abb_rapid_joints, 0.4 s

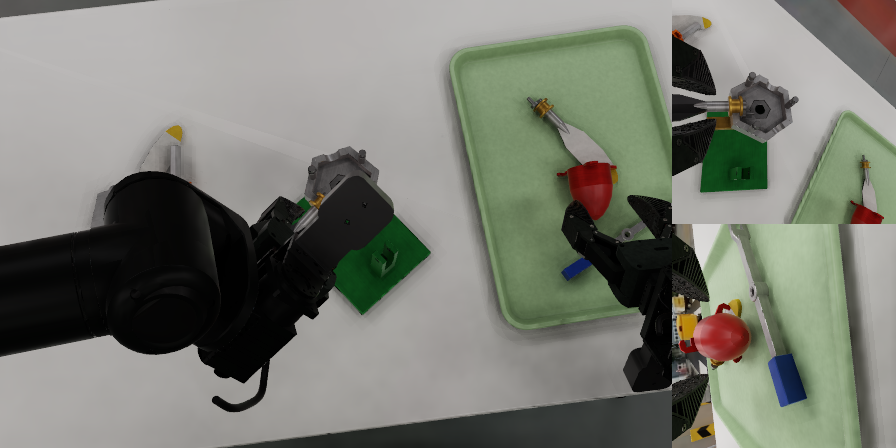R joints 8 -67 36 -115 108 1 32, 459 -299 55, 82 8 -57, -2 99 11, 67. L joints -88 44 -96 -127 120 49 62, 413 58 202, 53 -18 -83, -70 -64 -31, 24. Camera 151 55 1082, 28 -3 -96, -10 -99 0
T_ROB_R: MoveAbsJ [7.5,-66.6,36.3,-115.1,108.2,0.8,32.0], vmax, fine, tool0;
T_ROB_R: g_MoveTo 67.3;
T_ROB_L: MoveAbsJ [-88.2,44.5,-95.9,-127.4,119.9,49.0,62.3], vmax, fine, tool0;
T_ROB_L: g_MoveTo 23.7;

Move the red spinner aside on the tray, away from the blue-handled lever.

T_ROB_R: MoveAbsJ [5.9,-65.7,36.4,-113.9,107.0,-1.8,31.5], vmax, fine, tool0;
T_ROB_R: g_MoveTo 67.9;
T_ROB_L: g_MoveTo 24.3;
